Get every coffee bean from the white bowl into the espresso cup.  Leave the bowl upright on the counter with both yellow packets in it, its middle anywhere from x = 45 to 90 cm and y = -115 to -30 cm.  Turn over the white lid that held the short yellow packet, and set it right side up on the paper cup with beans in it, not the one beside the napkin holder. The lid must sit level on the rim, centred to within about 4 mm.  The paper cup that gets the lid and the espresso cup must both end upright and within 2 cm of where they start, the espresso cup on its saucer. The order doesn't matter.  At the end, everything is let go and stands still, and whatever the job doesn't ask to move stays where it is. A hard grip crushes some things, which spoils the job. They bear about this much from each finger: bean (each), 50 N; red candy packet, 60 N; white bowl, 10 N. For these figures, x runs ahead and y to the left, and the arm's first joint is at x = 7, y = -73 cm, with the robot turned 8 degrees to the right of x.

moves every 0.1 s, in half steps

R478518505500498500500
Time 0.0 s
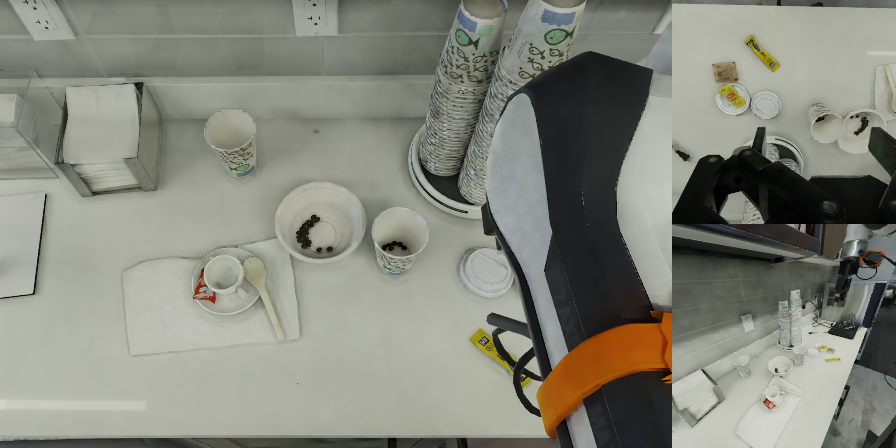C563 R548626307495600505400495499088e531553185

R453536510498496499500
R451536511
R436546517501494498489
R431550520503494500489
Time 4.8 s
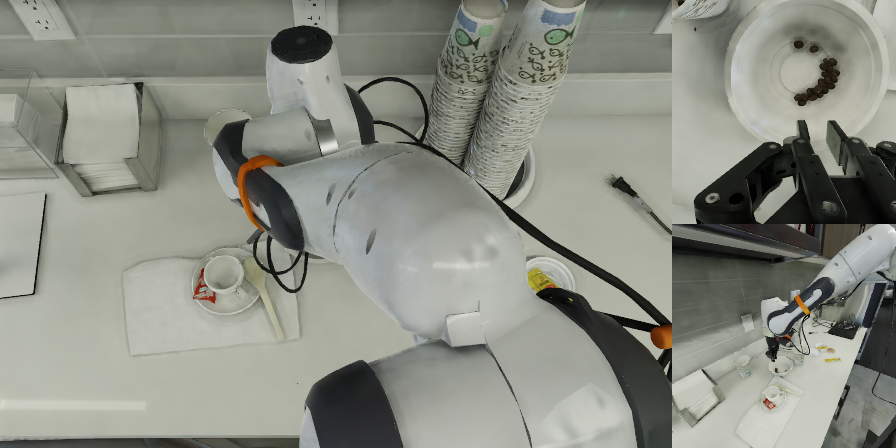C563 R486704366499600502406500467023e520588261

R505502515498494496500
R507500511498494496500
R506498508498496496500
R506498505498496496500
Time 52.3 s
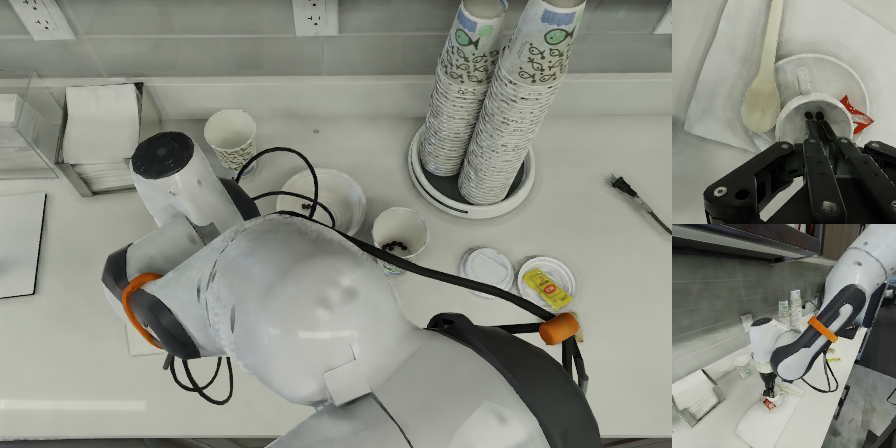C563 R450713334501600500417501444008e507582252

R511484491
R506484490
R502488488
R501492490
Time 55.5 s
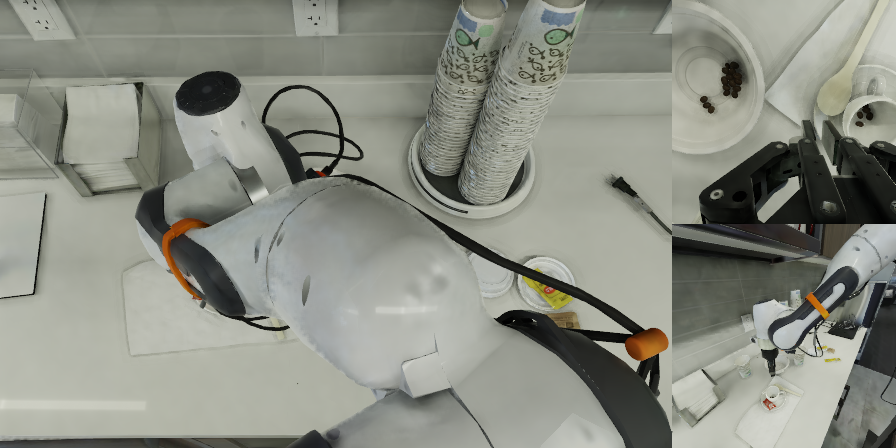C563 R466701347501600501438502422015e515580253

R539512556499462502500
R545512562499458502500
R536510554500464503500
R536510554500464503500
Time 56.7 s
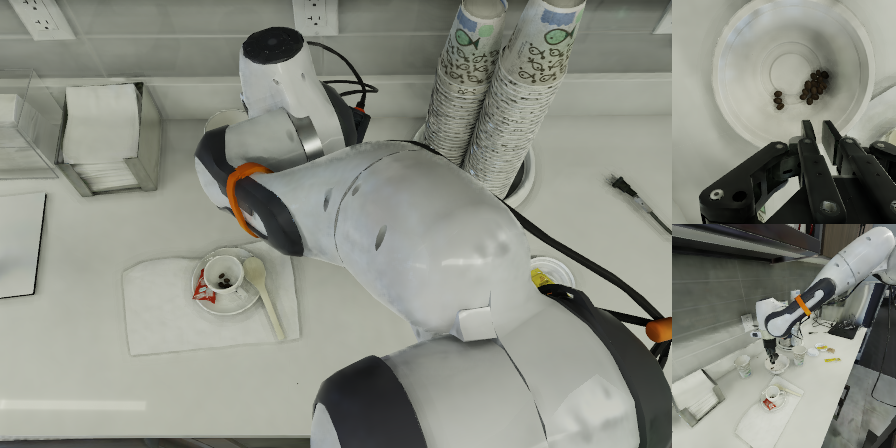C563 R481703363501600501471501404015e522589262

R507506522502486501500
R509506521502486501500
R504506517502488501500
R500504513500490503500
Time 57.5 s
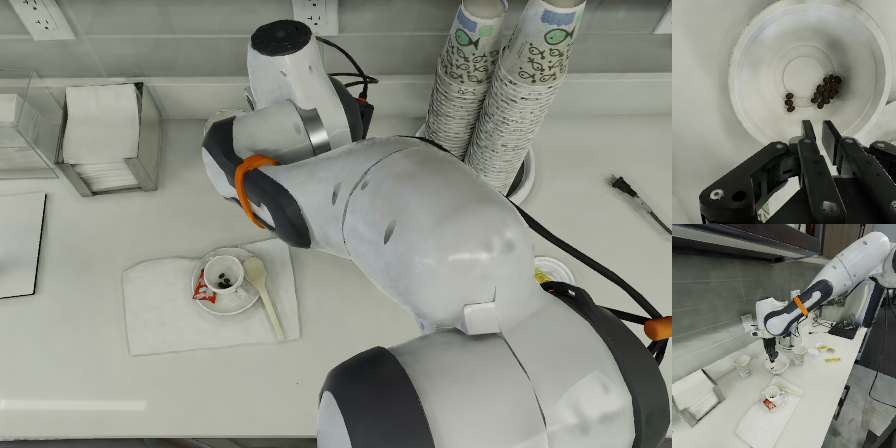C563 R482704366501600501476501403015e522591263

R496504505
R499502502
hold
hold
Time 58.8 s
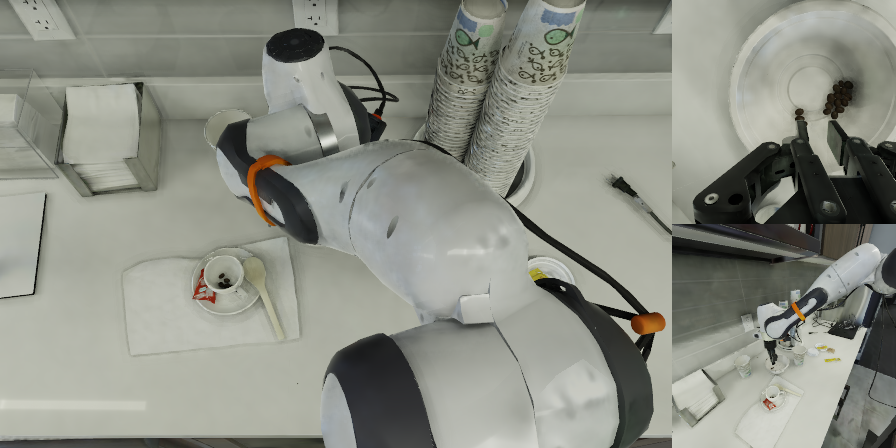C563 R486711368501600499457500410025e523596266

R494554519504524501500
R491544516504516501500
R490536515506512500500
R490524515507510501500
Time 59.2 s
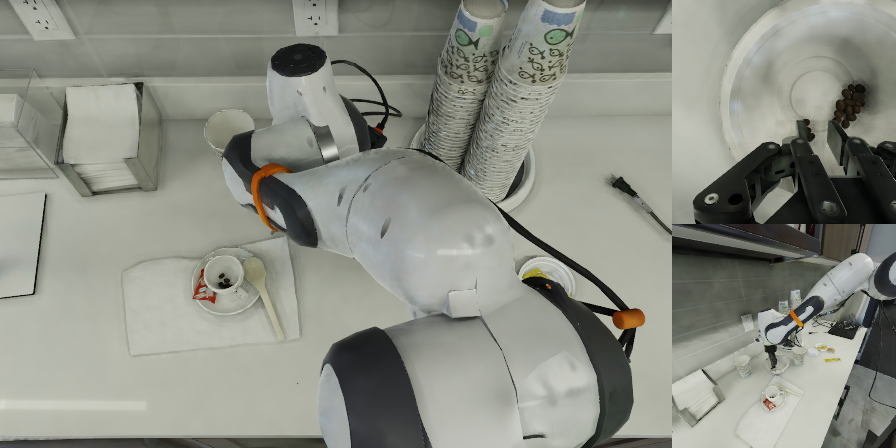C563 R486718368501600498452499412025e522600268

R493518515507510501500
R494516513507508501500
R494516513506508500500
R495518512506508500500
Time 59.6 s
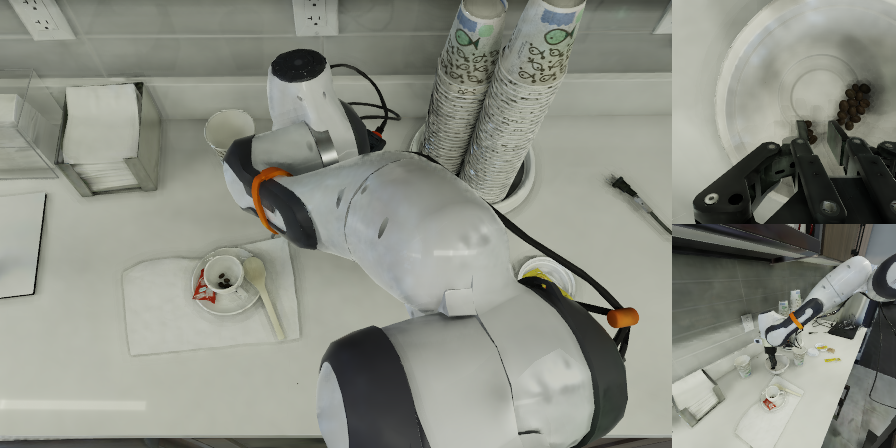C563 R485720369500600499452499412025e522602269

R495520512506508500500
R495522512506508500500
R494516513506508500500
R494512513507508501500
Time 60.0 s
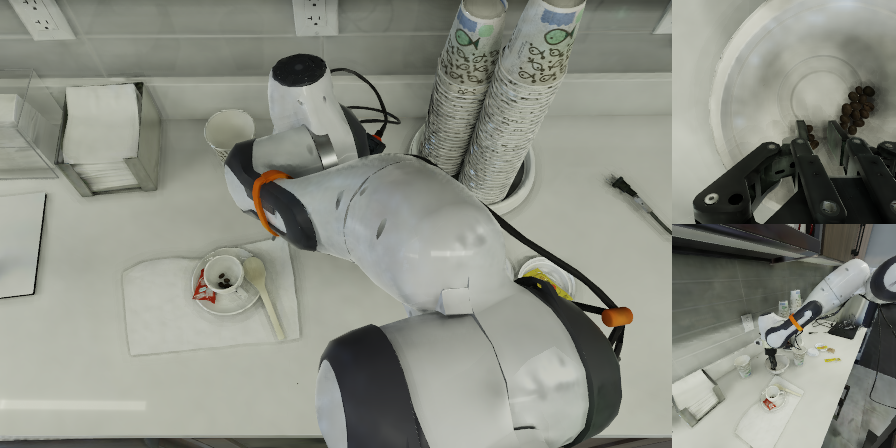C563 R485722369500600498452499412025e521603269

R494506513507508501500
R495504512506508500500
R497504510506508500500
R497504510506508500500
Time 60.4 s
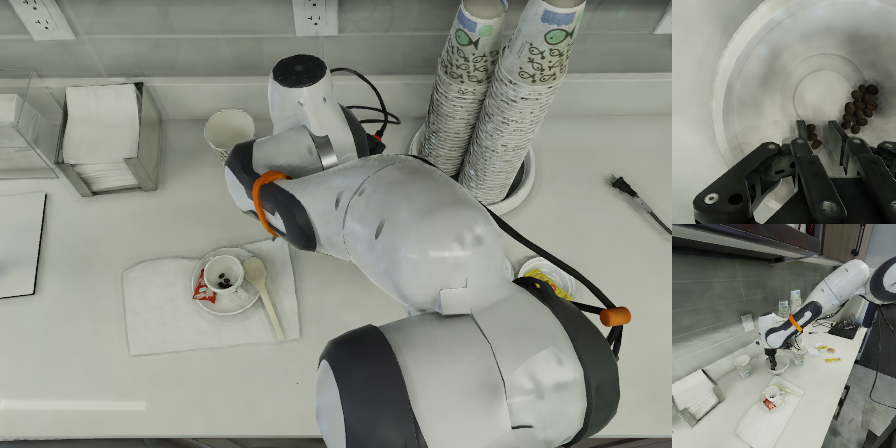C563 R485722369500600499451500413025e521603269

R495504509506506500500
R496502505
hold
hold
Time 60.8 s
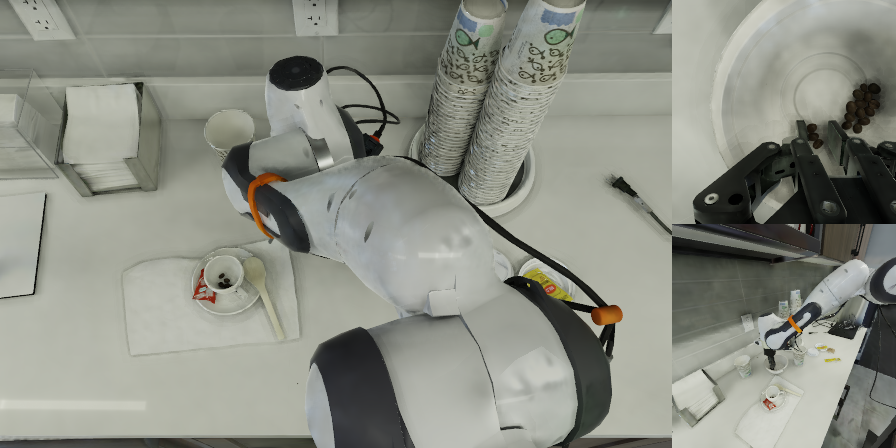C563 R485722371501600502449502414025e520603269

R501502496
R501502496
R501502496
R501502496
R501502496
R501502496
R501502496
R501502496
R501502496500500500475
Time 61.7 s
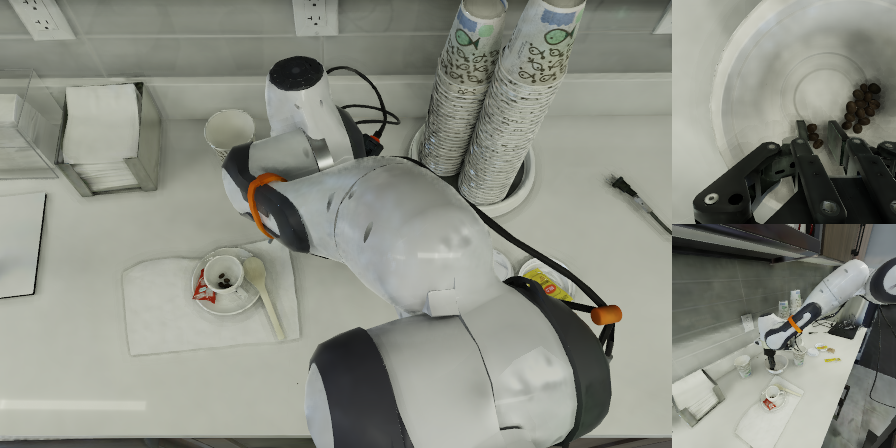C563 R484722371501600502449502414024e520603269

R501502496500500500475
R502502494500500500478
R504502495498500499487
R504502495498500499492
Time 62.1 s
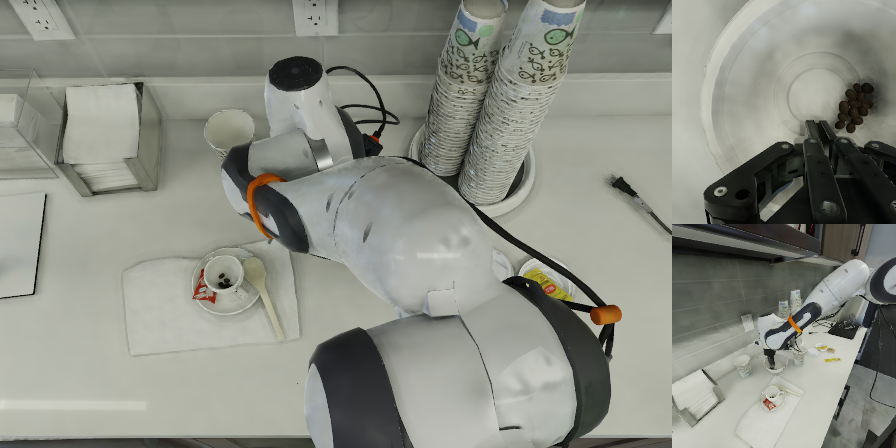C563 R484722371500600502449502414008e520603269

R504502495498500499492
R504502495498500499492
R504502495
R504502495
R504502495
R504502495
R504502495
R504502495
R504502495
R504502495
R504502495
R504502495
R504502495
R504502495
R504472493
R501444490
R490402478498506499492
R479362469498510499492
R460368448497522500492
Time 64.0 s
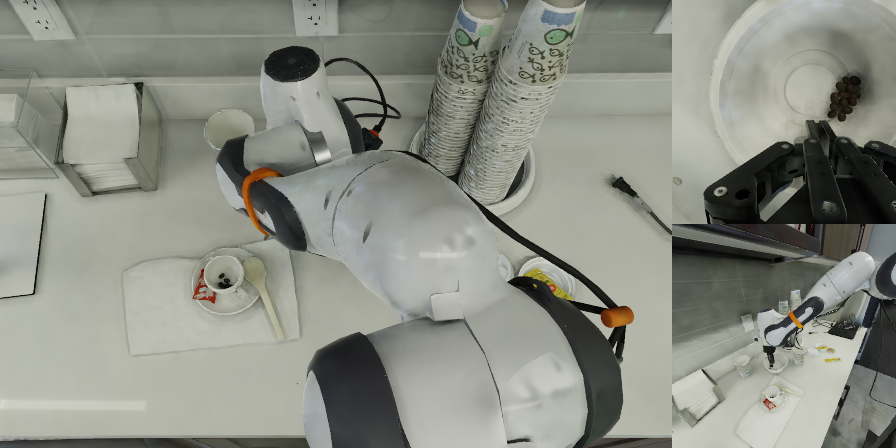C563 R483714370501600503446503416008e519598267

R444388426497534500492
R449426428496530499492
R447456421496534499492
R447470421497538500492
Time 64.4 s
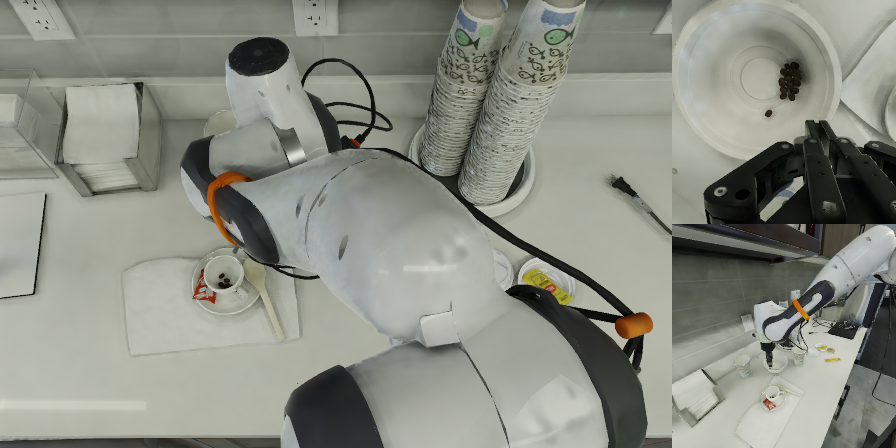C563 R475705361501600501432502426008e517589261

R460476439497532500492
R454474440500536500492
R448470440503540500492
R456468452504532501492
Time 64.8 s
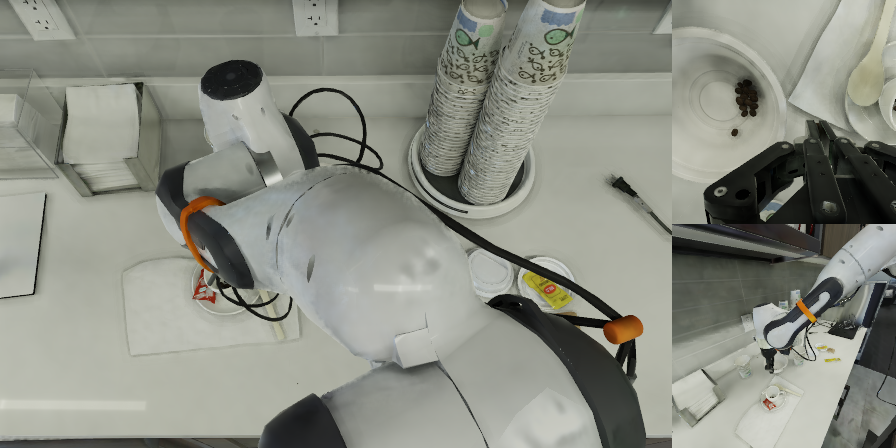C563 R468706352501600500420501440008e514584257

R449468446504534501492
R446466441504538501492
R455468451503532500492
R449468446503534500492
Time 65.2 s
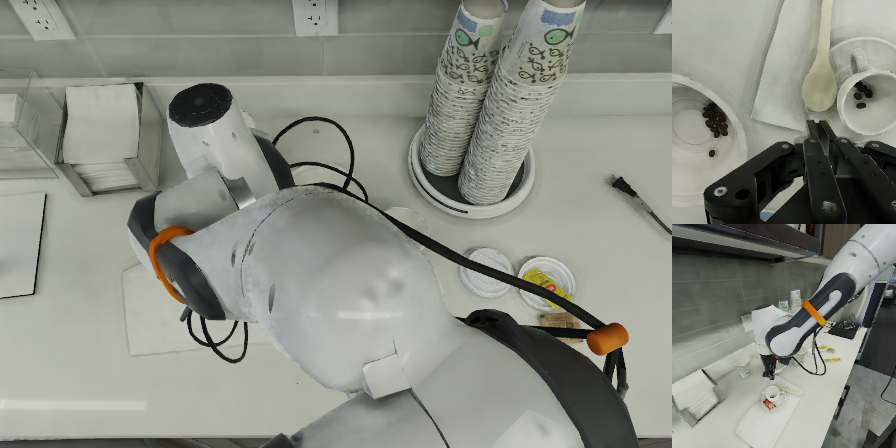C563 R461705344502600500410502456008e511581253

R444468445502538501492
R452470454503532503492
R454480455503530503492
R460488461504528501492
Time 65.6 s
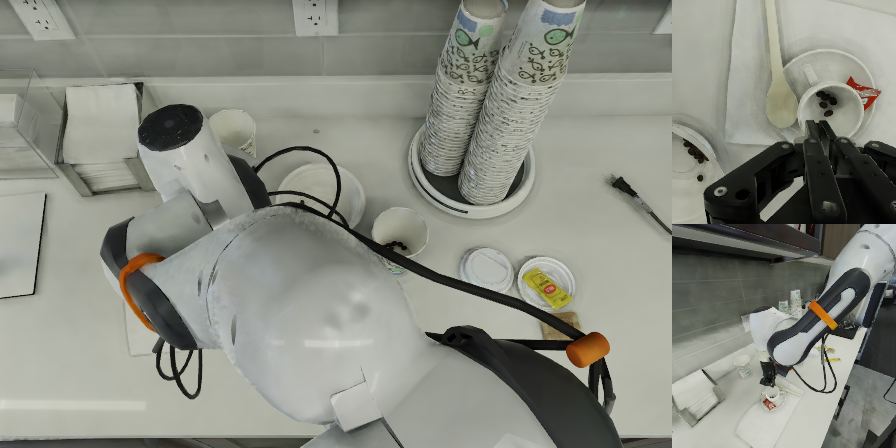C563 R454705336502600499404502472008e508578249

R463494466503524500492
R473502479502516501492
R482504493503508503492
R490504505
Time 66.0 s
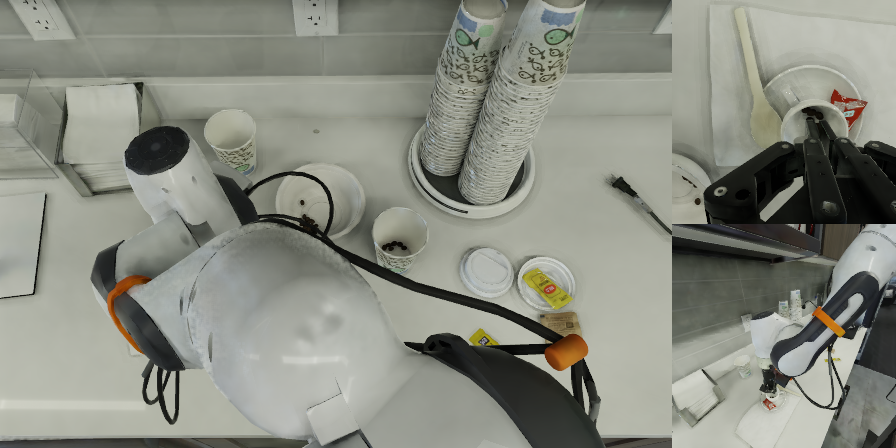C563 R452708332502600499402502480008e506578248

R492504509
R488504511
R485506511
R484508513
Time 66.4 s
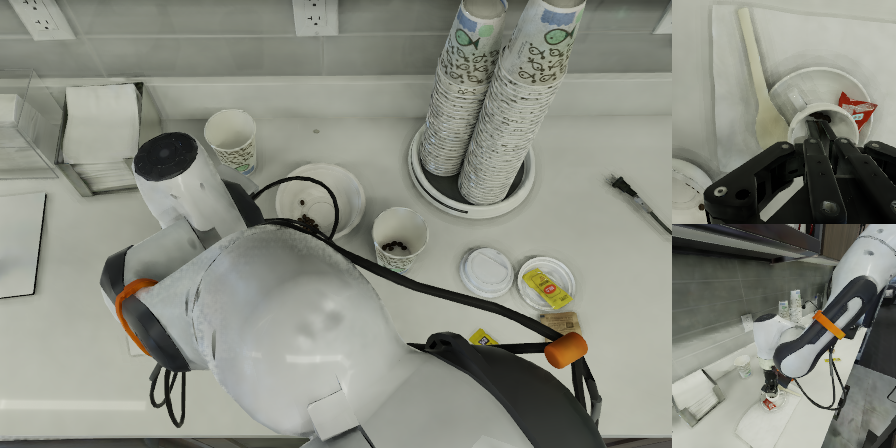C563 R454710332502600500402502481008e506578248

R483508514
R481504513
R481498513
R481494513
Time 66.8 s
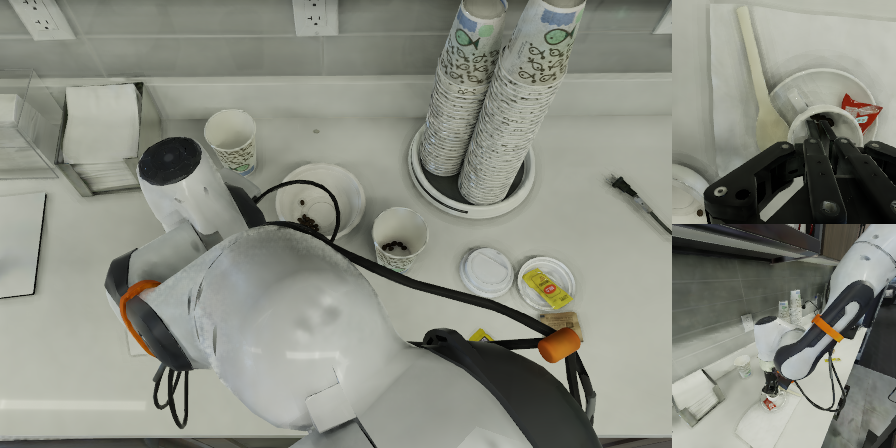C563 R454712332502600500402502481008e506579249

R481490513
R481490513
R481490513
R484492510
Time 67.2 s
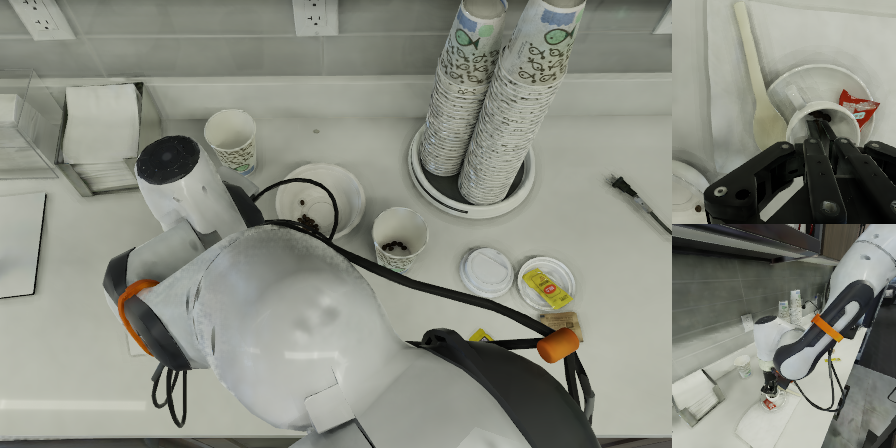C563 R453711333501600501402502481008e505579249

R486494507
R492500504
R497502500
R500504497
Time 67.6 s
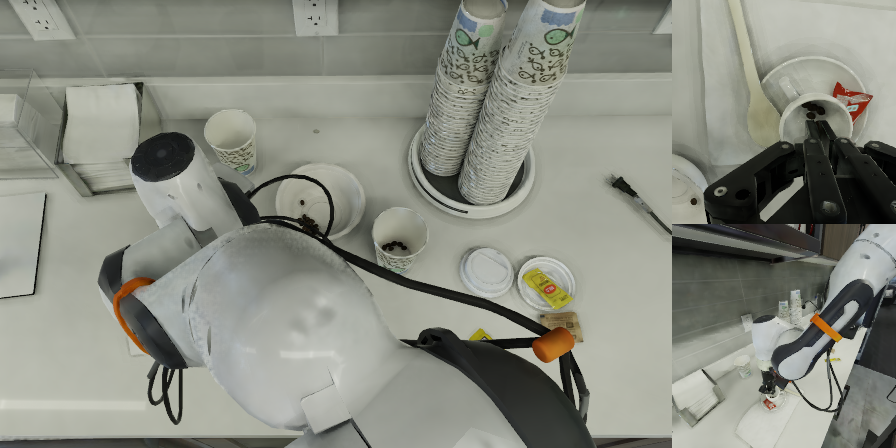C563 R451710334501600502402501481008e505579249

R500502497
hold
hold
R503498497
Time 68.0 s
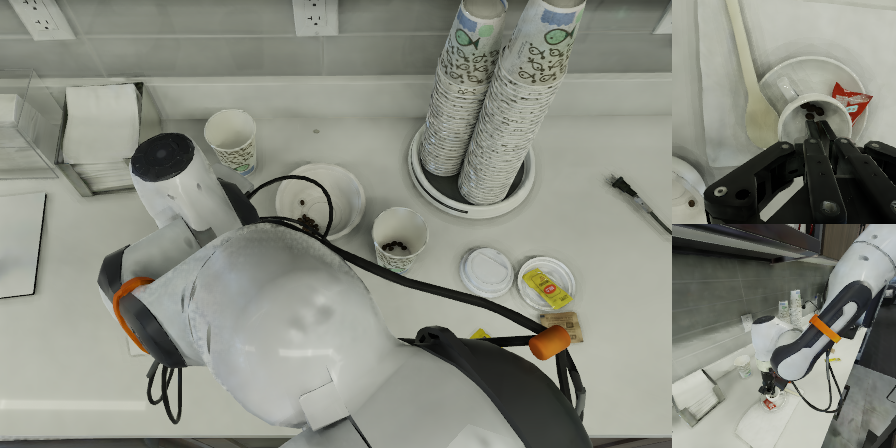C563 R451711334501600501402501481008e505580250

R503498497
R504498498
R504498498
hold
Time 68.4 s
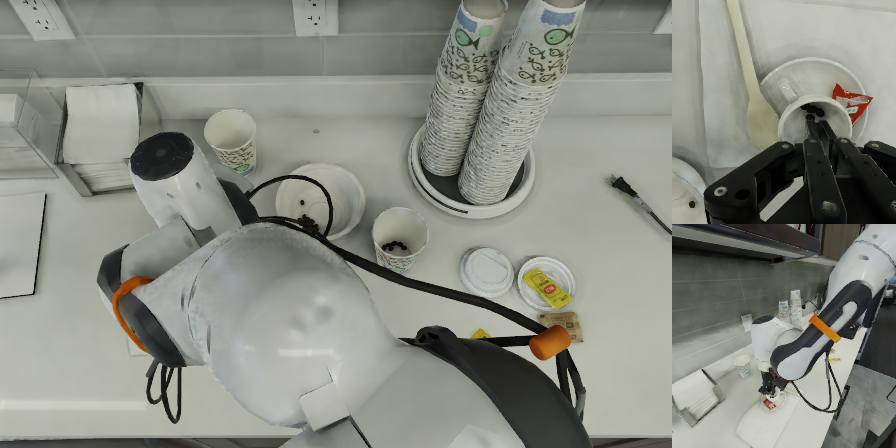C563 R451711334501600501402501481008e505580250

hold
hold
hold
R501498498500500500514
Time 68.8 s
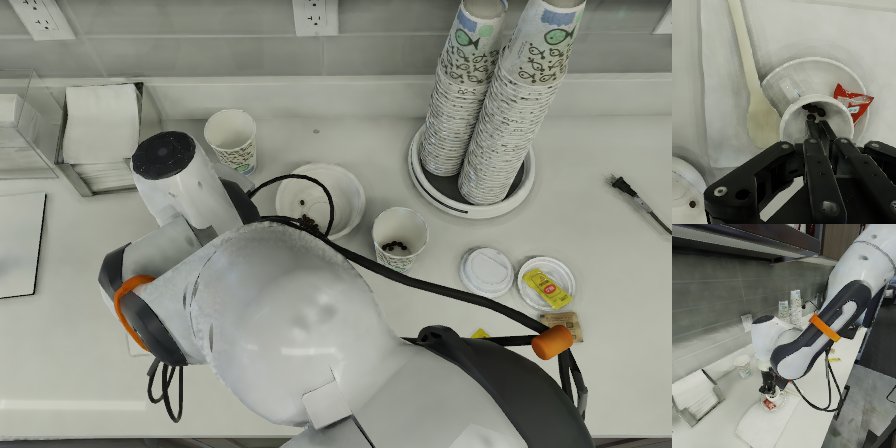C563 R451711334501600501402501480008e505580250

R500498497500500500507
R500498497500500500507
hold
R501472498
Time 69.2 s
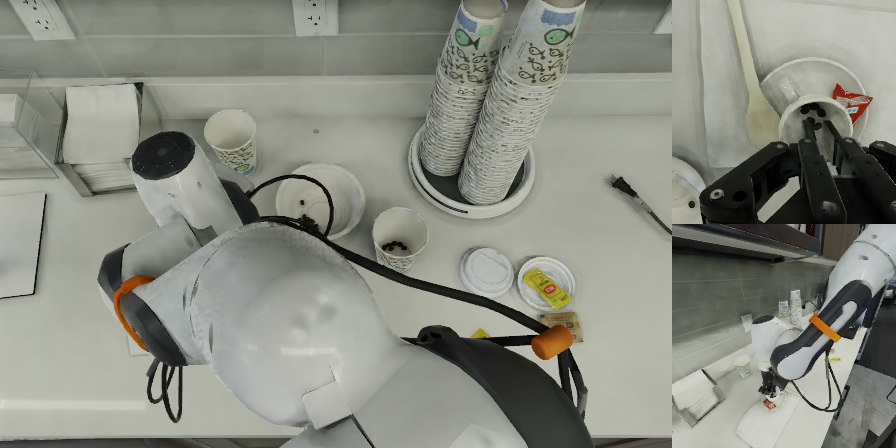C563 R451711334501600501402501480015e505579250

R501448498
R523436517500512500500
R544434535501522498500
R544454532501522498500
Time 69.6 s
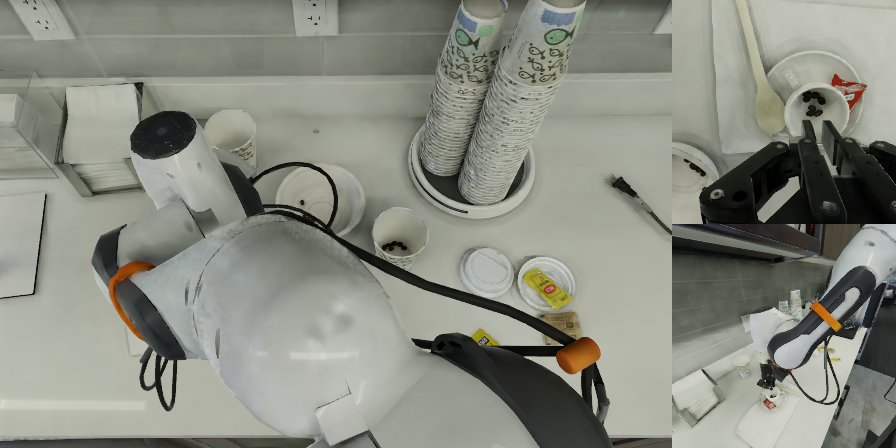C563 R453703336500600500401500484015e507577248

R557476544501528498500
R564496549500536497500
R558504546500536497500
R563508556500538497500
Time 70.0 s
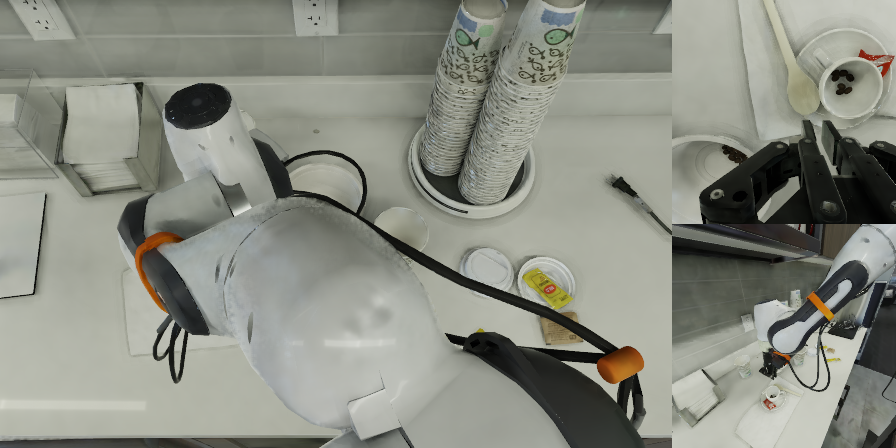C563 R463700342500600500400500498015e510577249

R562512563501542498500
R554514559503538497500
R558516565501540496500
R561518567500542497500
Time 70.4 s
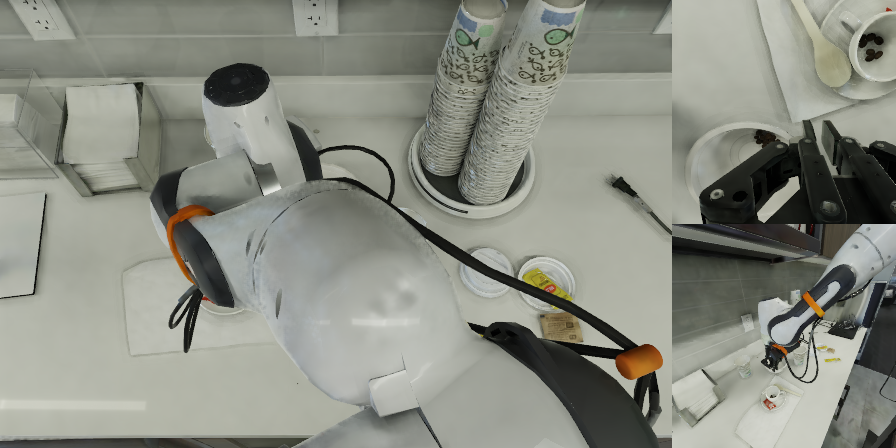C563 R472701349500600500401501515015e512579251

R552516562500538497500
R558516568501540498500
R563516572501542496500
R556516564501538496500
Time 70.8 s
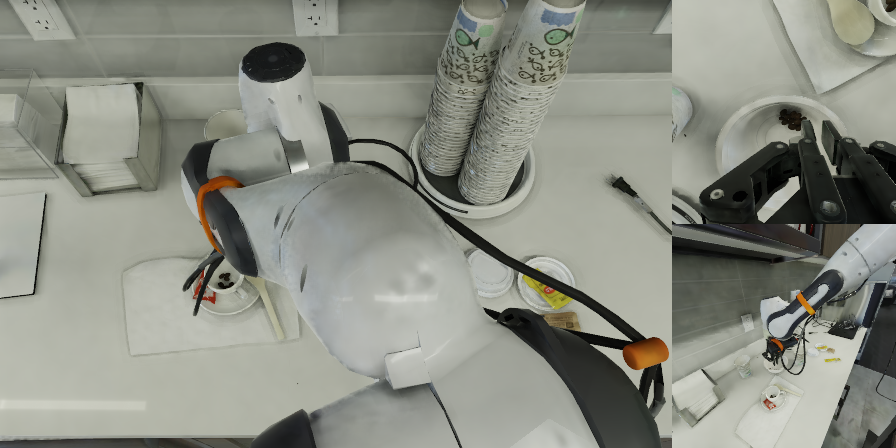C563 R481701357500600499405501532015e513582255

R555516565501538496500
R549516560503536497500
R544514556501534498500
R539514549500530497500
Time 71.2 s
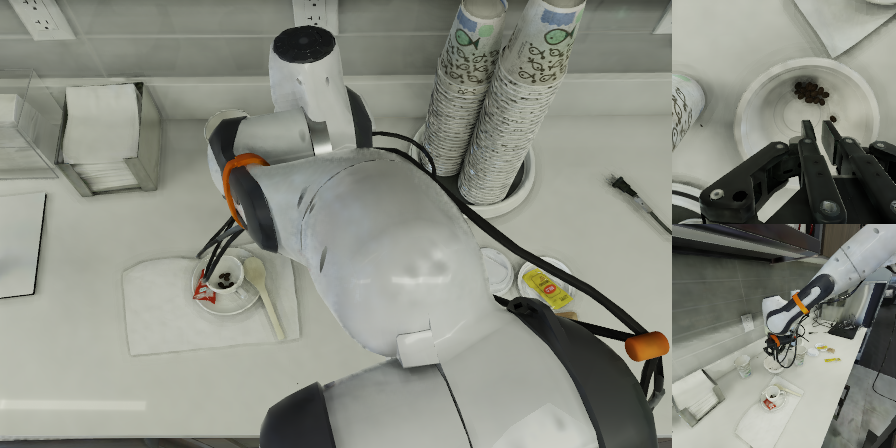C563 R489702364500600499411500545015e514585258

R527512539501522496500
R523512535501520496500
R518514531501518496500
R518512528501518496500
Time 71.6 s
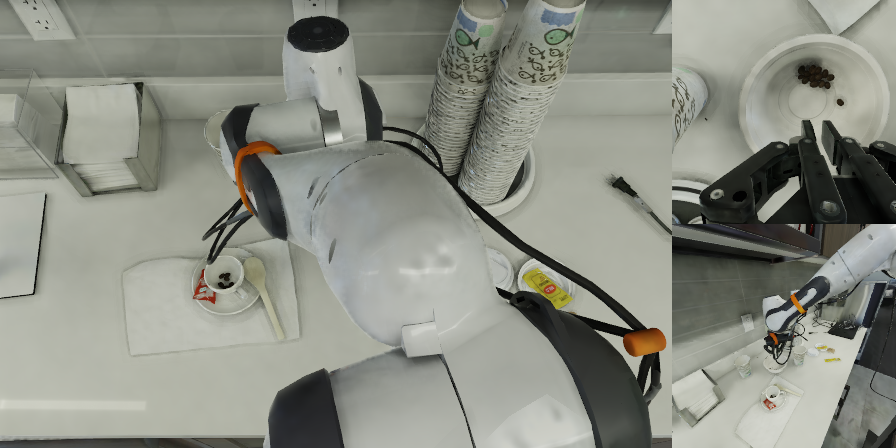C563 R492702368500600499414500551015e515588260

R521512528501516496500
R522512527501516496500
R522512527501516496500
R520512525501516496500
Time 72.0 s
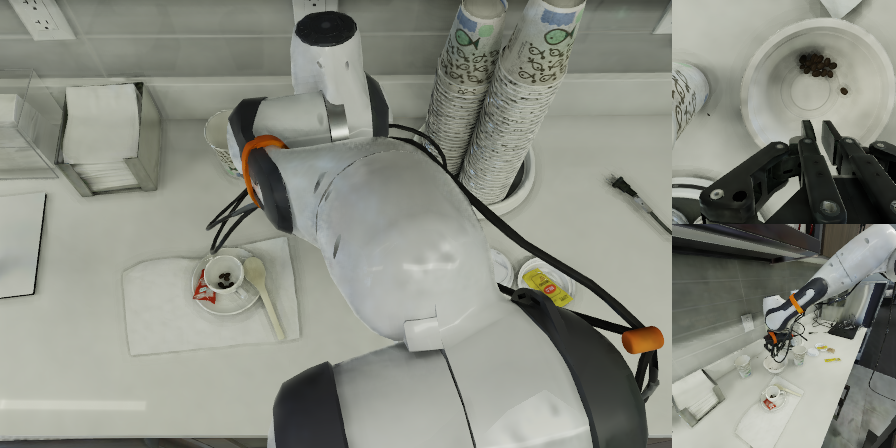C563 R494703370500600499417501555015e515589261

R517512523501514496500
R511512518501512496500
R508510515501510496500
R505510512501508496500
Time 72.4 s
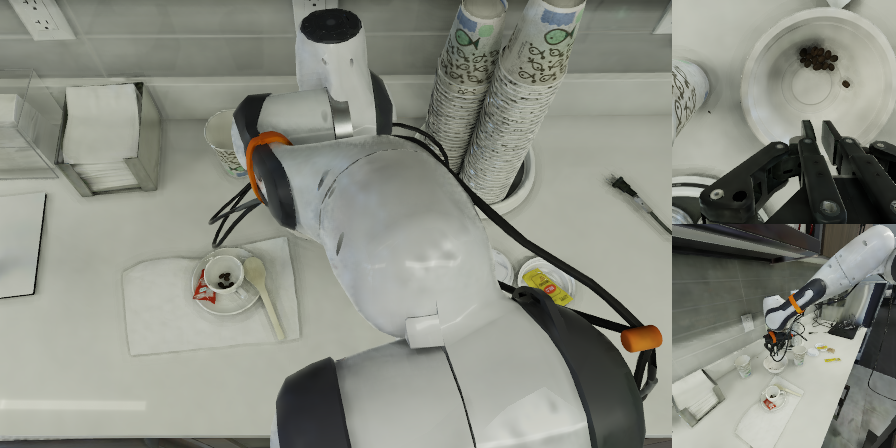C563 R495703371500600499418501557015e516590262

R505510512501506496500
R505510512501506496500
R505510510501506496500
R504508508
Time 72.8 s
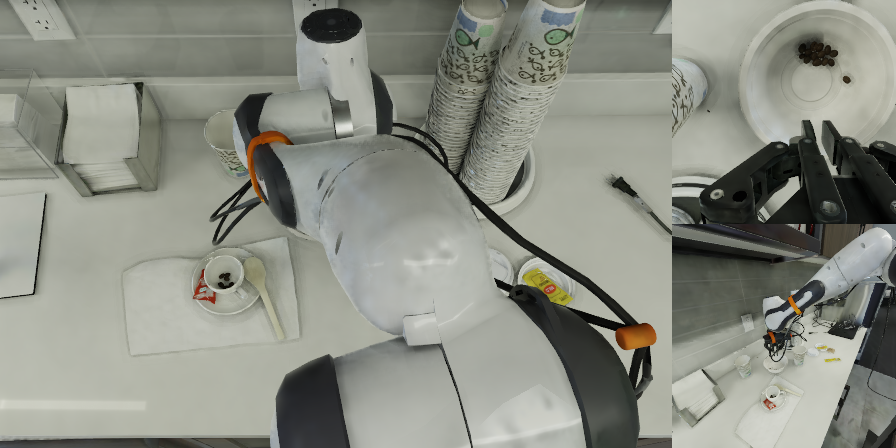C563 R496704372501600499420501559015e515591262

R502504504
hold
hold
R501496498
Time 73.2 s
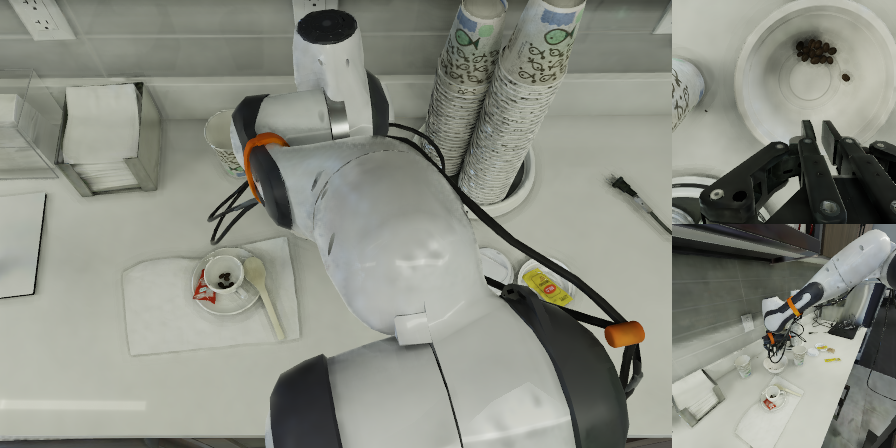C563 R496704373501600499420502560015e515592263

R503496497
R503498497
R503498497
R503498497
R503498497
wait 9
R481510479499506502537
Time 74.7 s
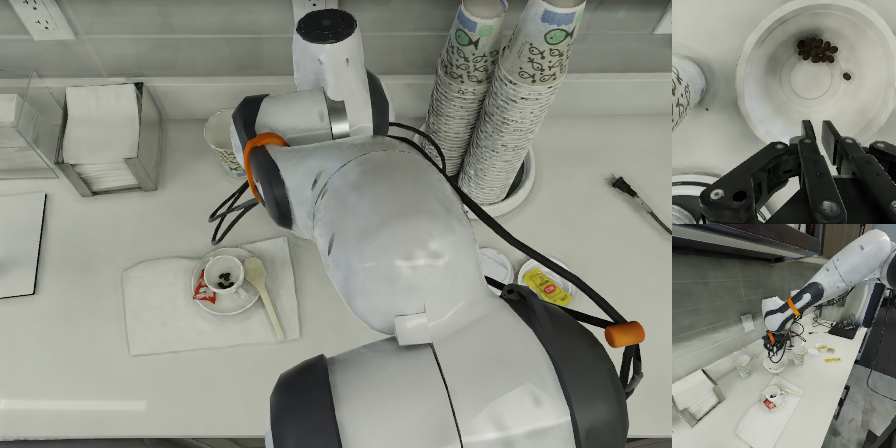C563 R496704373502600499420502560016e514592263

R463522460499512502537
R449542446500516500534
R440552444502516501525
R445554451504514501516
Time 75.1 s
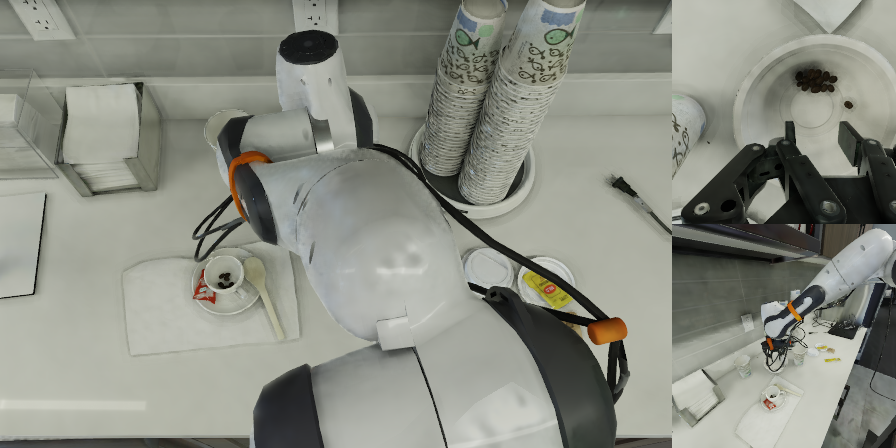C563 R490710366502600497424504565048e512591262

R463538469506510502508
R483536486506508502500
R496532499506504502500
R499534504506504502500
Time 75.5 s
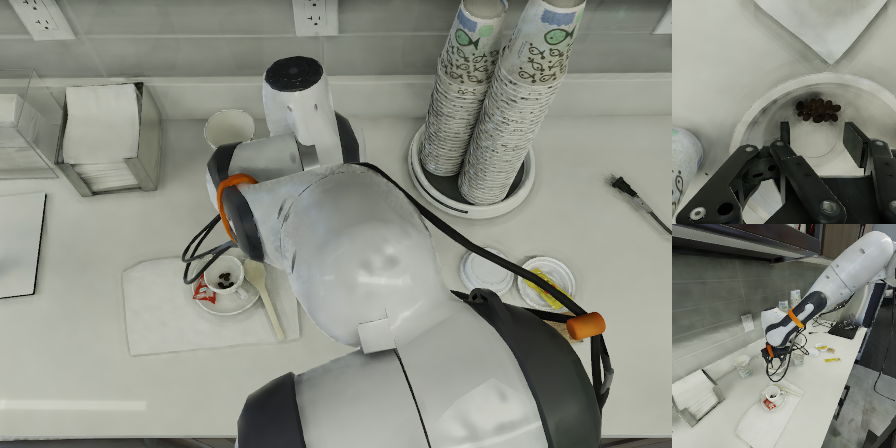C563 R487715362503600496426505567052e510591261

R498534509507502504500
R495536512507502504500
R494536513507502504500
R494536513506502502500
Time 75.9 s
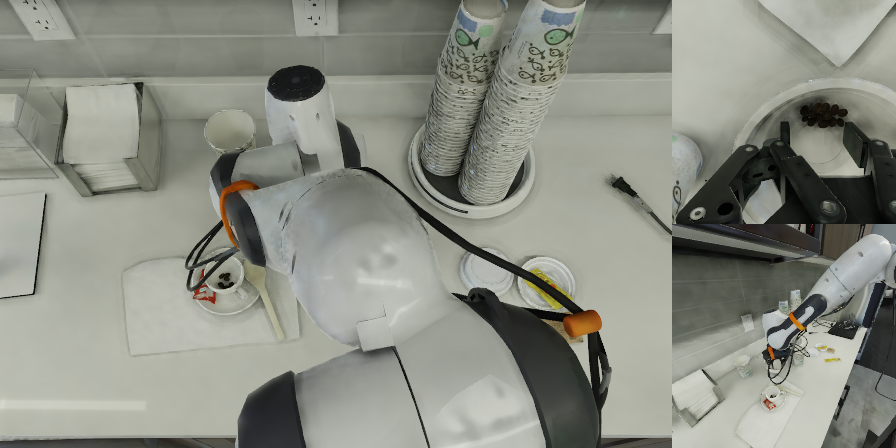C563 R488718361503600497426504567052e510592261

R493534515506502502500
R493534515506502502500
R493534518507502504500
R492528519507502504500
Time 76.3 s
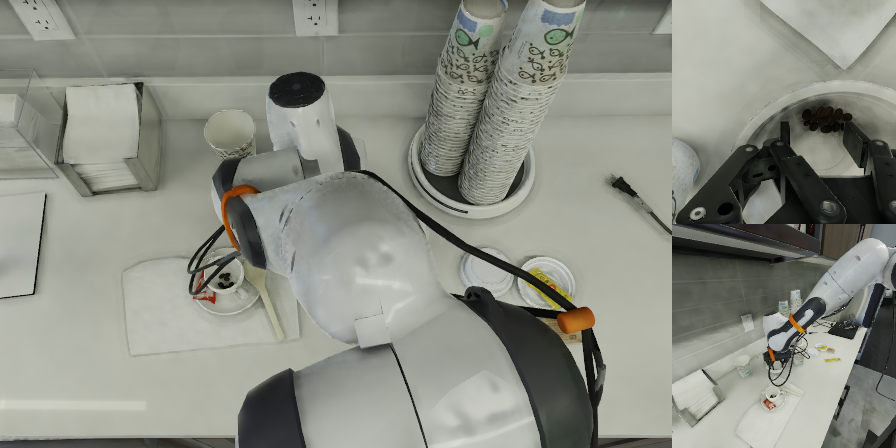C563 R488720361503600497426505567052e510593262

R493524518507502504500
R491518516505502504500
R491516516505502504500
R491516516505502504500
R491516516505502504500
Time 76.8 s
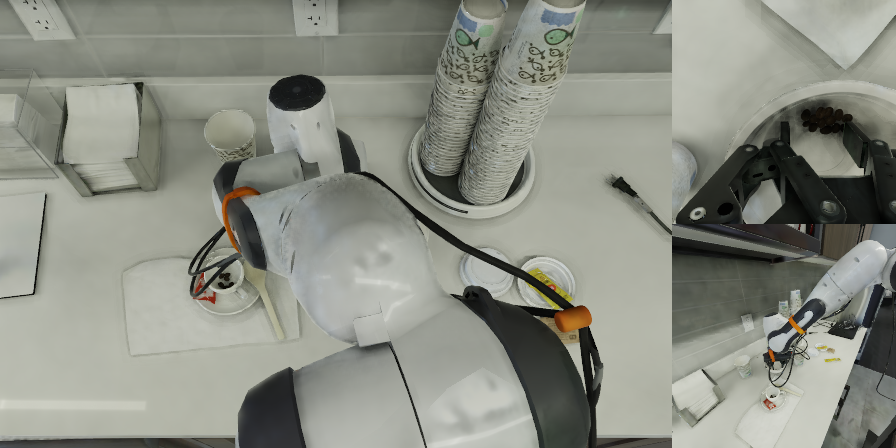C563 R488721361503600497426504567052e510594262

R491514516505502504500
R492512512
R494508510
R496508507
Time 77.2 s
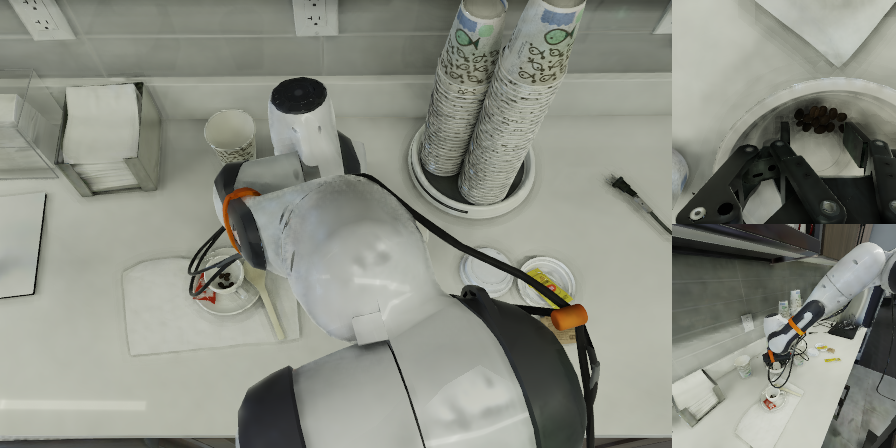C563 R487722363501600499426502568052e510594263

R499506504
R499506502
R500506500
R500504500
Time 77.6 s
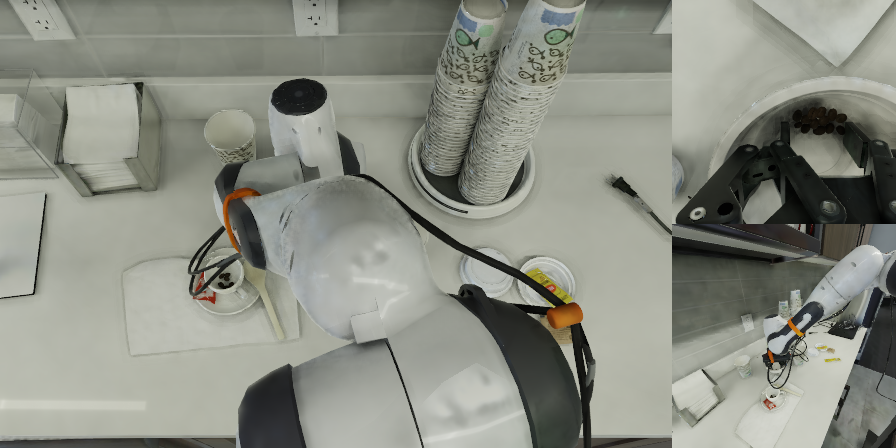C563 R487723363501600499427502568052e509595263

hold
hold
hold
hold
R501498498500500500460
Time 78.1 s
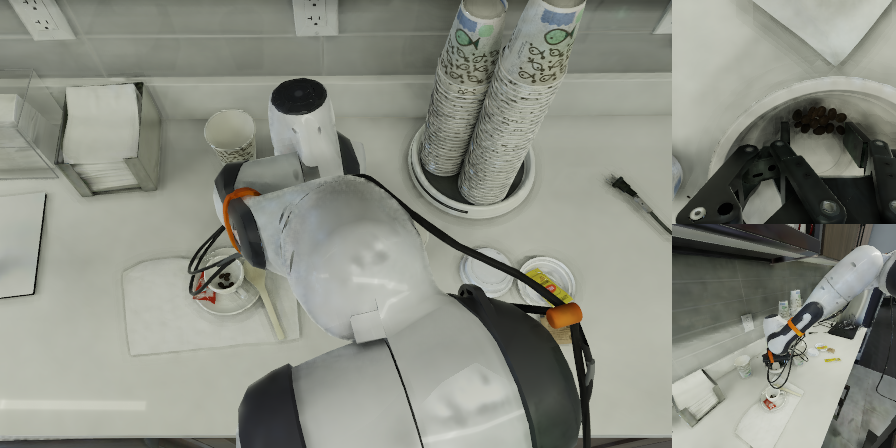C563 R487723363501600499427501568050e509596263

R501498498500500500460
R503498497500500500460
R502502494498500499461
R502504491498500499470
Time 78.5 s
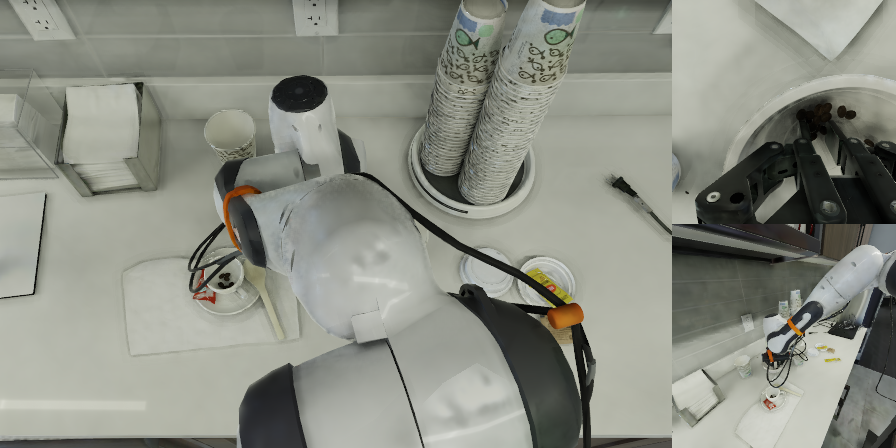C563 R487722364501600500427501568017e509596263

R501504490498500499479
R501506490498500499488
R501504490498500499488
R501504490498500499488
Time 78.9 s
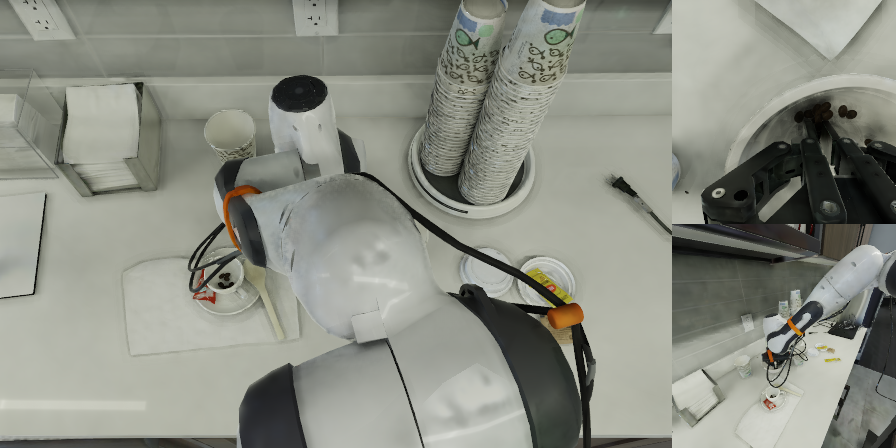C563 R487722364501600500427501568012e510596263

R501504490
R501504490
R501504490
R501504490
R501504490
R501504490
R501504490
R501504490
R501504490
R501504490
R501504490
R501504490
R501492490
R501480490
R515480505
R527478518
R535478527
R540478534
R534478534
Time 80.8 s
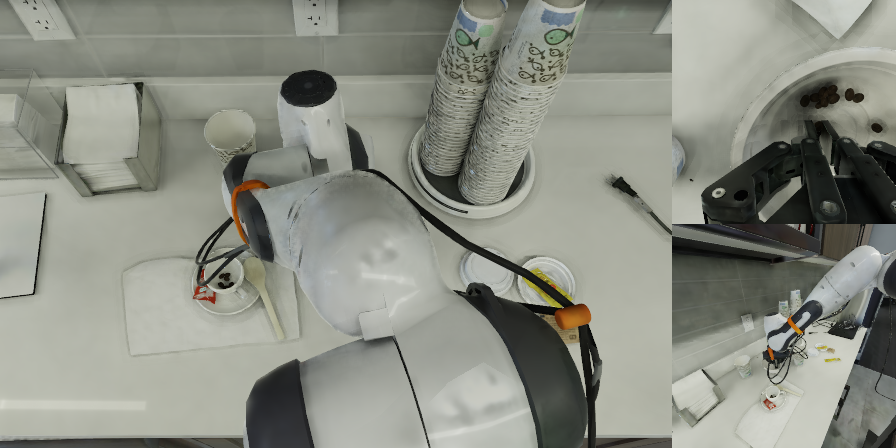C563 R491721366502600500427501569012e511596264

R527480533
R516482527
R509490521
R504496514
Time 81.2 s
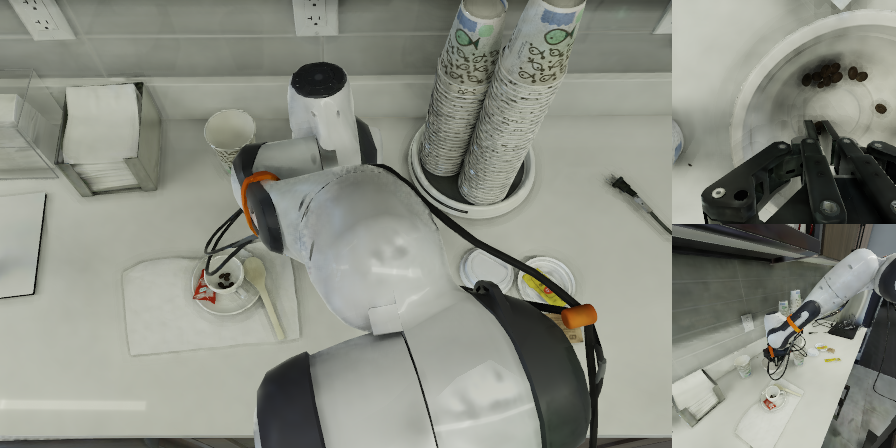C563 R493722369502600500427501569012e512598265

R502502510
R502500510
R502500510
R504500508497496500514
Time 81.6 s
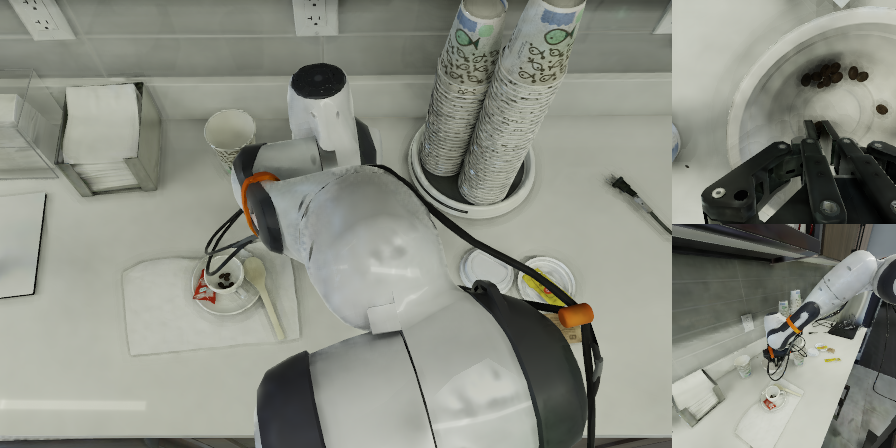C563 R493722369502600500427501569012e512598265

R504500508497496500512
R504500508497454500512
R503498505497410500500
R503498505497376500500
